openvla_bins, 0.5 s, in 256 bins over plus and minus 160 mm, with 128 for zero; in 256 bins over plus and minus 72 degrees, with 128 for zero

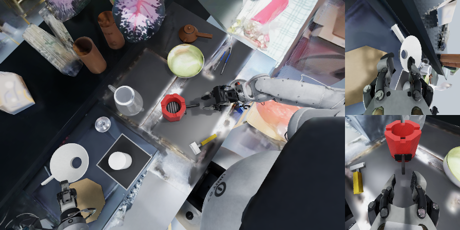R 141 -53 866, -90 23 38, -14 -96 24, 41. L -372 251 666, -53 -47 71, 10 -86 -49, 33. Camera 885, 0 -24 -97

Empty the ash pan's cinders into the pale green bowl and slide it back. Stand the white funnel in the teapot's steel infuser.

104 135 138 128 128 128 74 114 115 148 128 128 128 60
